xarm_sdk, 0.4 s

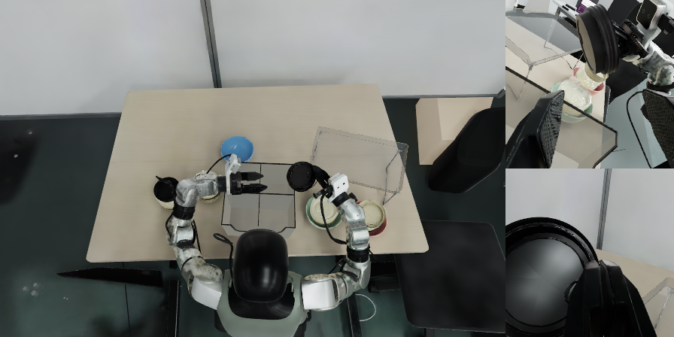R 352 -149 270, 81 59 8, 58 -81 8, 1. L 308 10 264, 17 -98 -9, -84 -19 50, 59. Camera -122 11 1078, 50 3 -86, 5 -100 -1
right.set_servo_cartesian([351.6, -149.2, 270.1, 43.4, -83.5, 172.4])
right.set_gripper_position(14)
left.set_servo_cartesian([307.8, 10.3, 264.1, 100.0, -59.2, 1.2])
left.set_gripper_position(615)

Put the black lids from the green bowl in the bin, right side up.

right.set_servo_cartesian([349.6, -141.1, 273.9, 28.4, -76.7, 188.3])
right.set_gripper_position(0)
left.set_servo_cartesian([313.3, -9.8, 273.2, 98.4, -58.2, 0.0])
left.set_gripper_position(608)
